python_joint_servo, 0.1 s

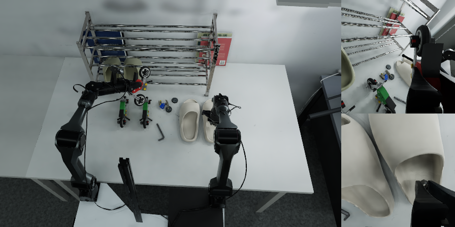R joints 0 109 -75 2 58 19, 365 -291 60, 1 0 -100, -33 -94 0, 16. L joints -4 98 -81 -75 53 57, 435 93 288, 47 -81 -35, -63 -58 52, 23. Camera -349 -123 1351, 51 4 -86, 6 -100 -1
right.servo_j([-0.006, 1.897, -1.305, 0.033, 1.008, 0.336])
right.gripper.move(0.016)
left.servo_j([-0.074, 1.707, -1.422, -1.303, 0.929, 0.992])
left.gripper.move(0.023)

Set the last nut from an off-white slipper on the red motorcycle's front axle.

right.servo_j([-0.002, 1.895, -1.311, 0.031, 1.018, 0.336])
right.gripper.move(0.000)
left.gripper.move(0.000)
